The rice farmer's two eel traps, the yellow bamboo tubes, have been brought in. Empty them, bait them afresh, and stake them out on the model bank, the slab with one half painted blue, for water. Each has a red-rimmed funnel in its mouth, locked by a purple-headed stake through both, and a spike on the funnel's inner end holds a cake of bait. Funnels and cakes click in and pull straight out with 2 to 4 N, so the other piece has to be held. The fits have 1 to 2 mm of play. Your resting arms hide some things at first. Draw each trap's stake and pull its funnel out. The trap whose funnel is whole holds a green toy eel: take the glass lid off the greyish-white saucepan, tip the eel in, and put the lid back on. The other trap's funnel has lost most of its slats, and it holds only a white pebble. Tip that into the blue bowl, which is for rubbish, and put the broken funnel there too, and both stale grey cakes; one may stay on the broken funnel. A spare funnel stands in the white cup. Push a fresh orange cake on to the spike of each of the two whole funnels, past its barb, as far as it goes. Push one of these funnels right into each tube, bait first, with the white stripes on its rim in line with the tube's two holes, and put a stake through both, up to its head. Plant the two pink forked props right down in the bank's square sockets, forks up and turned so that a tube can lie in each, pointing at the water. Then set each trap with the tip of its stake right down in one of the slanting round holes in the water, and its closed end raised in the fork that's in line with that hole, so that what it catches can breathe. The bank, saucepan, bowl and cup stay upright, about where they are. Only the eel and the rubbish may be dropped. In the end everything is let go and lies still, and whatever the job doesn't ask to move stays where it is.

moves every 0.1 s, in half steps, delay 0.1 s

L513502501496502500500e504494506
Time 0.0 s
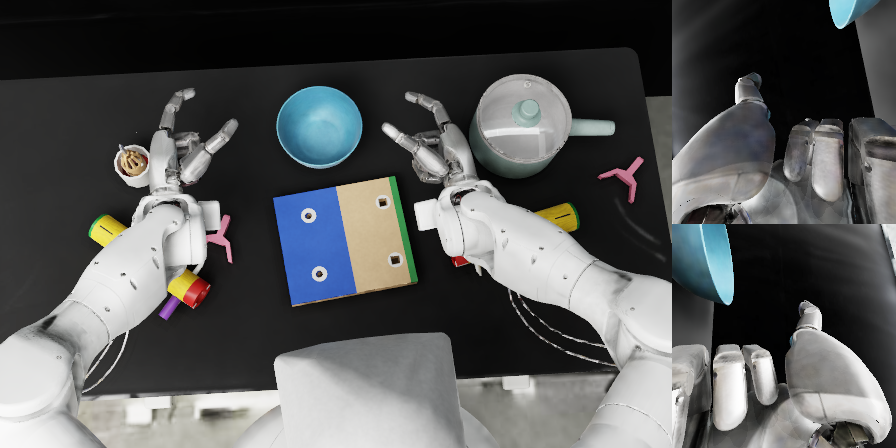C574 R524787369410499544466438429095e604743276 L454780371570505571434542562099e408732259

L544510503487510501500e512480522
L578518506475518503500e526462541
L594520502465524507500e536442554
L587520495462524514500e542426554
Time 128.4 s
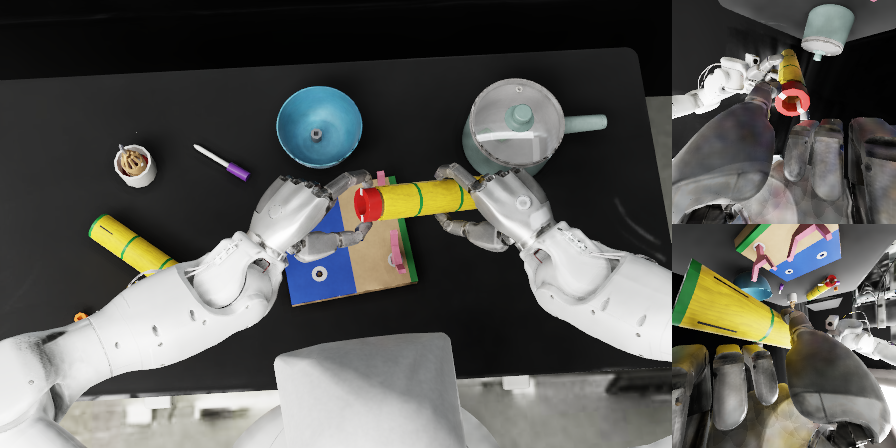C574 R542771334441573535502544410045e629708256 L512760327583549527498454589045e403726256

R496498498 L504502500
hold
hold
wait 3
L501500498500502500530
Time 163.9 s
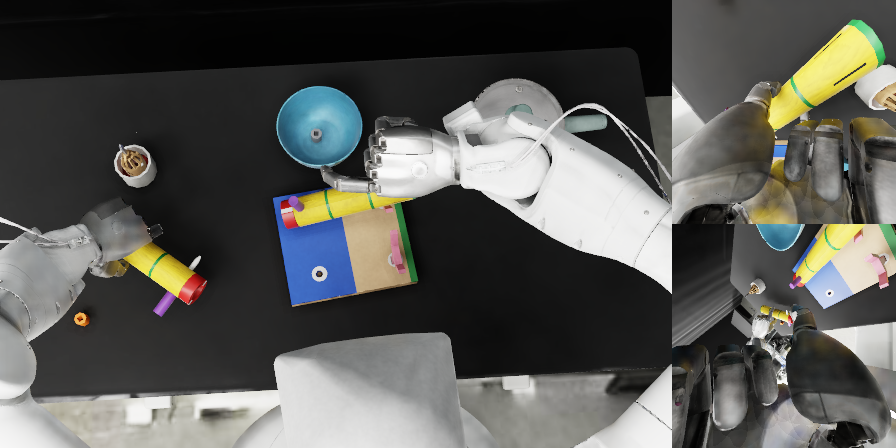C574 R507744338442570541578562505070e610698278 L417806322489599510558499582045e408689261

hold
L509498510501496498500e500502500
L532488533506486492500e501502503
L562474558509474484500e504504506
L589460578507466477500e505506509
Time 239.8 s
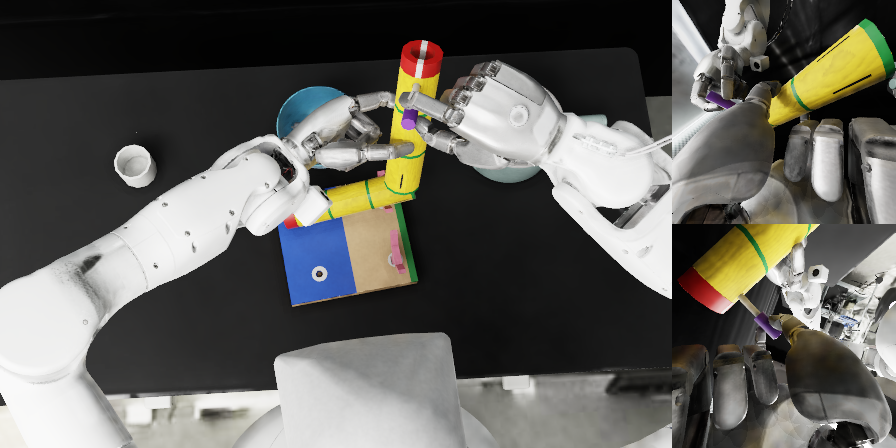C574 R523701338432561541539578450013e626712261 L526731342598492484518543588045e420703273

R501504507 L499498493
R501504507 L499498493
R500504506 L498496495
R500502504 L500498496
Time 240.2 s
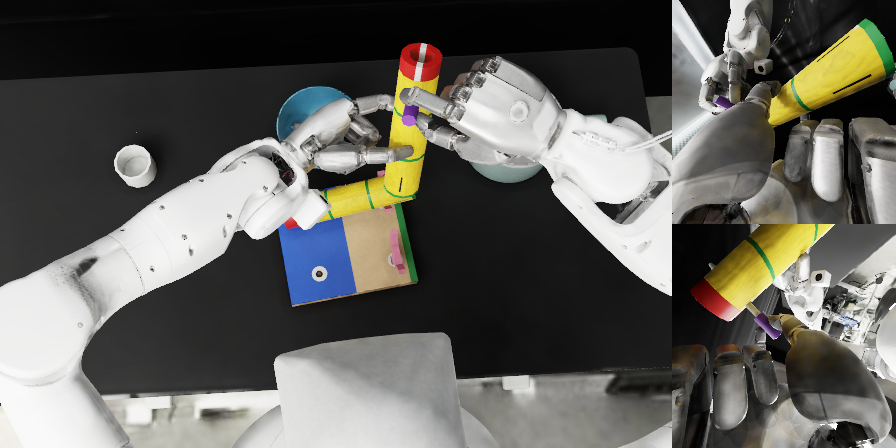C574 R524702340432561541539577450013e626712262 L526730341598492484518543588045e419703273

R501502503 L500498496
R500504504 L498498495
R500504506 L499498493
R500504506 L499498493
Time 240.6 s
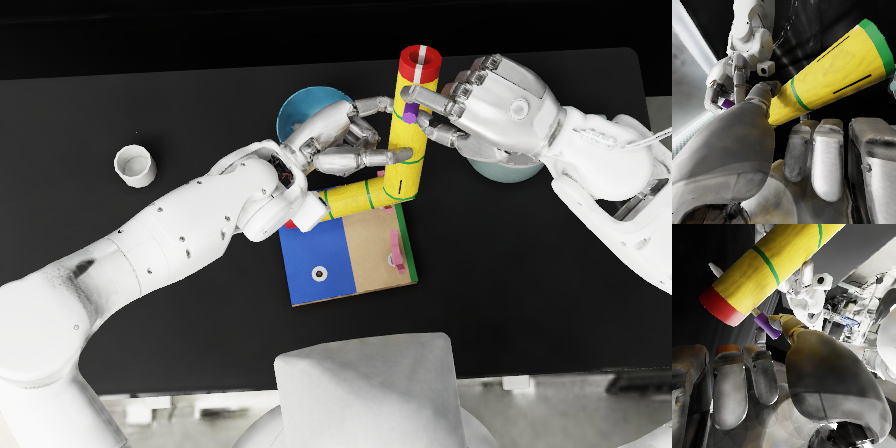C574 R524702341432561541539577450013e626712262 L526730340598492484518543588045e418702272

R501504507 L499496493
R500504504 L500498496
hold
hold
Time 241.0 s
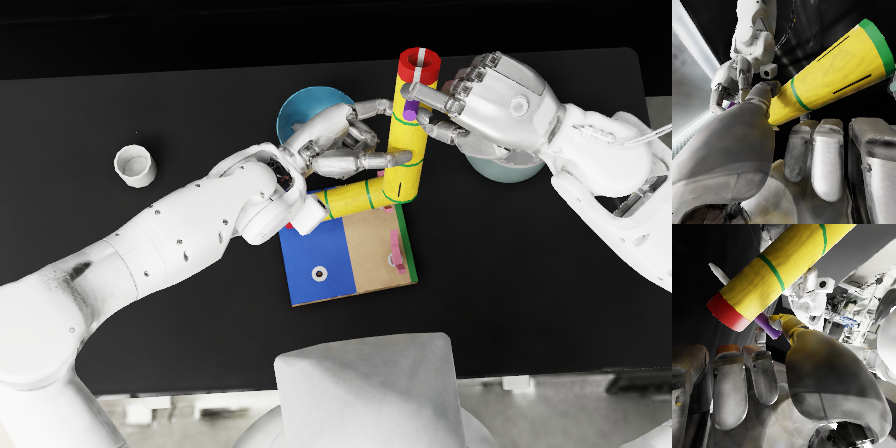C574 R524703341431560541539578451013e625712263 L525729339598492484518543588045e417702272

hold
hold
R499500502500500500540
R500500500500500500540
R500500500500500500540
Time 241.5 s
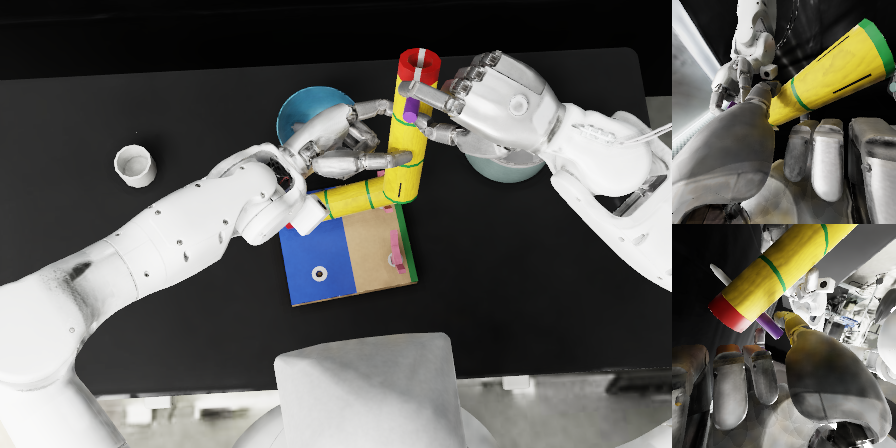C574 R524703342432560541539578450035e625712263 L525730338598493484518543588045e417702272

R500500500500500500526
R500500500500500500515
R500500500500500500505
hold
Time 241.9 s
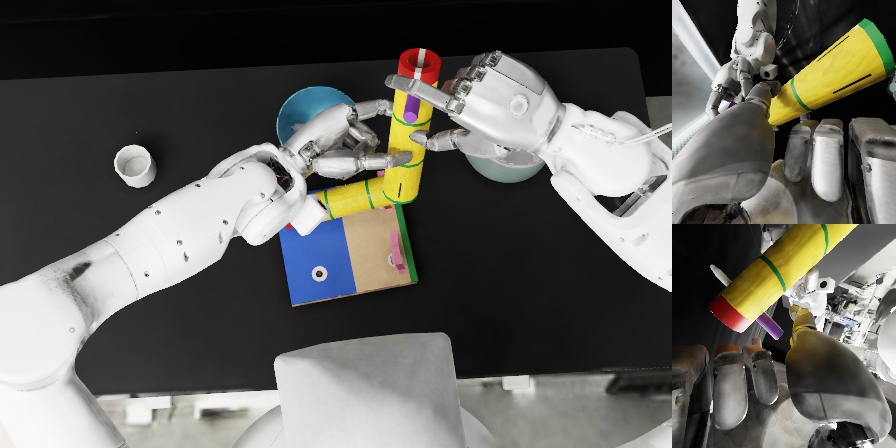C574 R524703342432560541539578450069e625712263 L525730338598493484518543588045e418702272

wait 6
L499496519499492497500e503504503
L496486568496476488500e514520512
L486480624491454479500e530542521
L465486659482438471500e543560527
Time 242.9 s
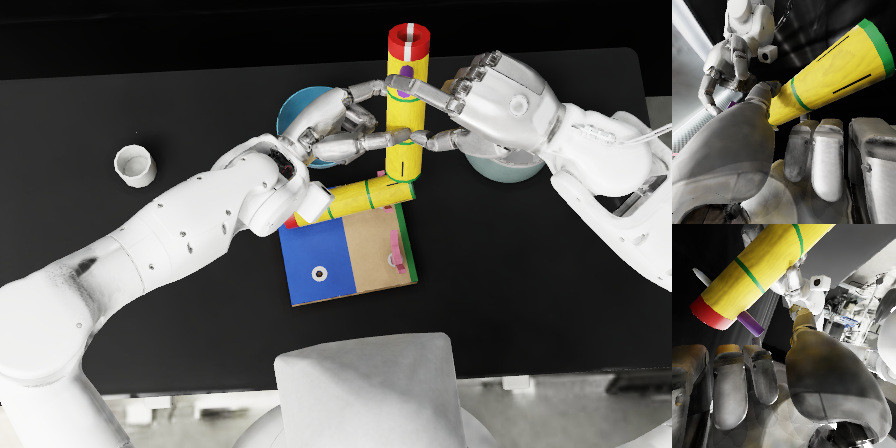C574 R524703342432560541539578450070e625712263 L524727350599486498508544589045e420705273

L439510669473428465500e550570525
L418544657464426466500e554574520
L411570626461434469500e551570512
L422580584463448474500e543558507
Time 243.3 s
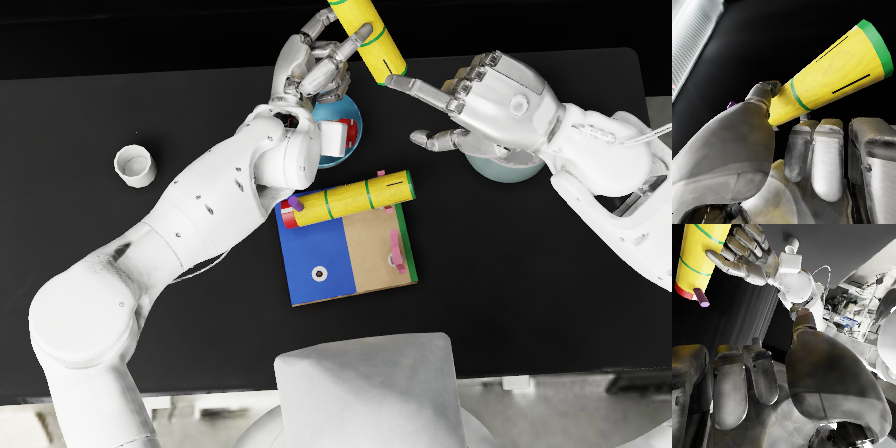C574 R524703342432560541539578450070e625712263 L505732388575468558475567570045e430719278

L452562543475468483500e527536503
L483528515490488494500e511514500
L499506502
hold
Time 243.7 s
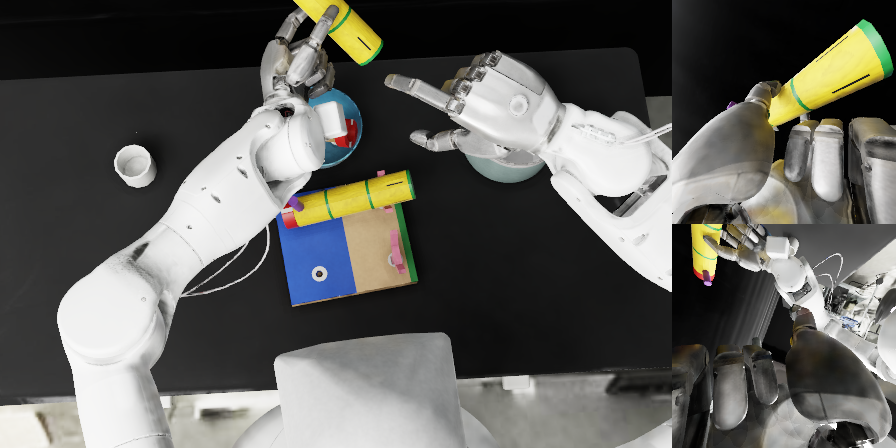C574 R524703342432560541539578450070e625712263 L499740394564470571471576558045e435725279

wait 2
R496500505498502504500e498500504
R486502518489504515500e493502512
R477506536477508529500e484506524
R471516555468516541500e475510533
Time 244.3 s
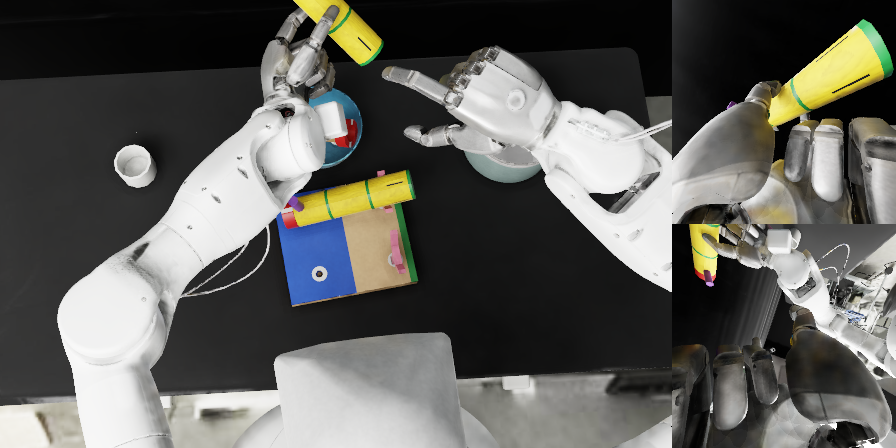C574 R522703346426556538528577443070e623713266 L499740394564470571471576558045e435725279

R470530572459522546500e468512541
R475552587450528548500e462516545
R484578595443536548500e457518545
R492604592439540542500e456520543
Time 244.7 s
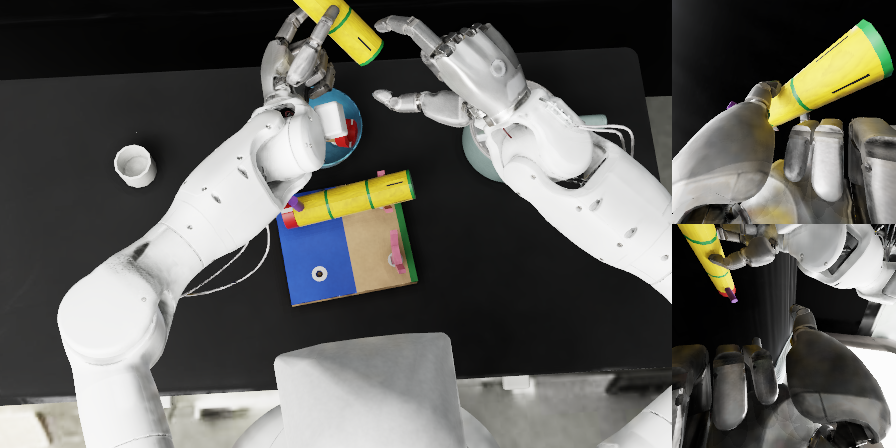C574 R517715364417540539487554417070e616716274 L499740394564470571471576558045e435725279

R501620582440542536500e456522538
R506626565442542530500e458522533
R509620545450536522500e463520526
R508596527463528515500e473514519
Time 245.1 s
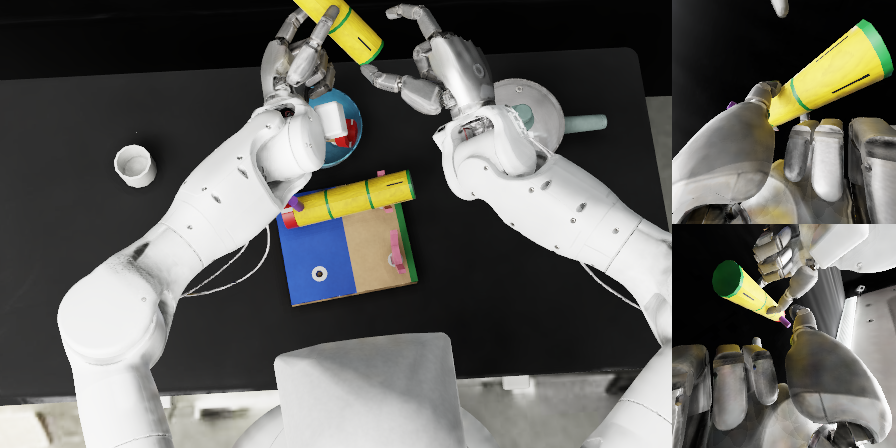C574 R519741377421540547453509412070e608720281 L499740394564470571471576558045e435725279

R505558515479516509500e482508512
R500522504492506503500e494504504
hold
hold
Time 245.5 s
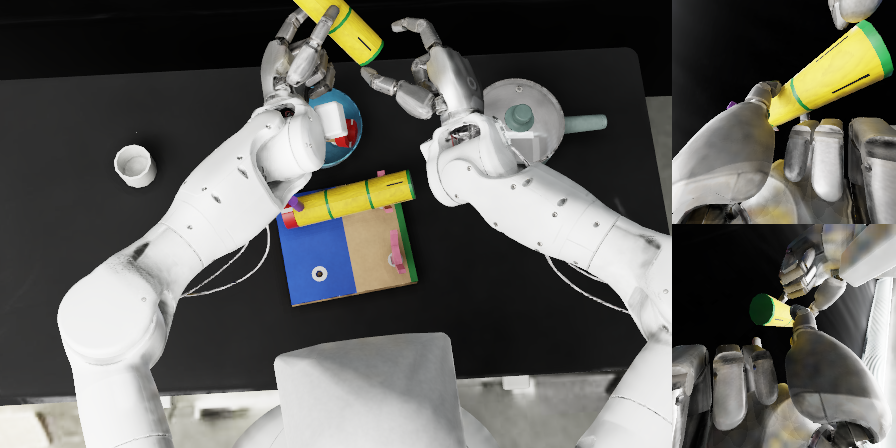C574 R519749379423542549446499416070e605722283 L499740394564470571471576558045e435725279

hold
hold
R494502504
R488504508
R487506510
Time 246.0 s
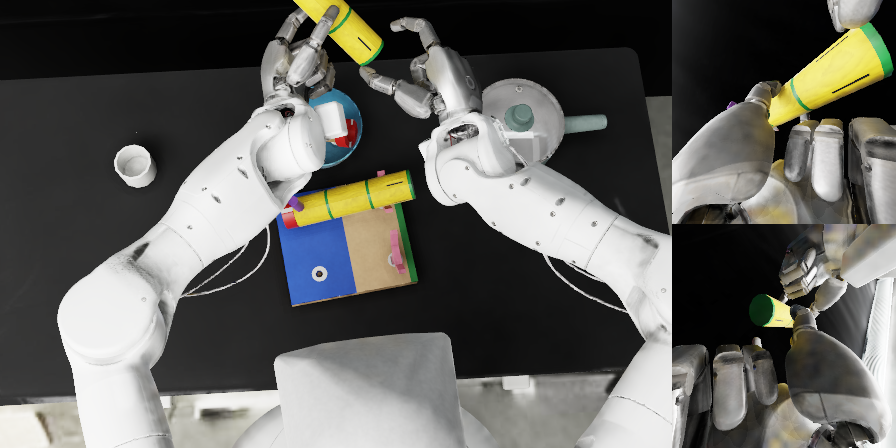C574 R518749380423542549446500416070e604722284 L499740394564470571471576558045e435725279

R488506508
R489506506
R491506507500498500500
R491504507
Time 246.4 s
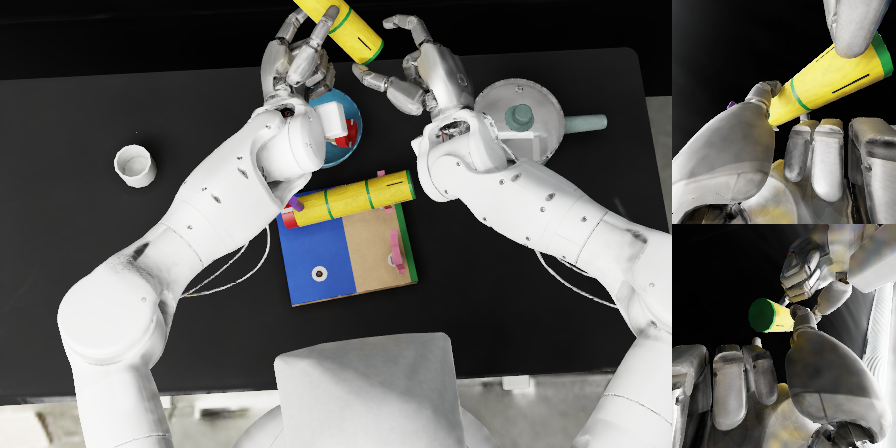C574 R516750381423541549446500416070e602723285 L499740394564470571471576558045e435725279

R491504505
R492504503
R494506504
R494504504
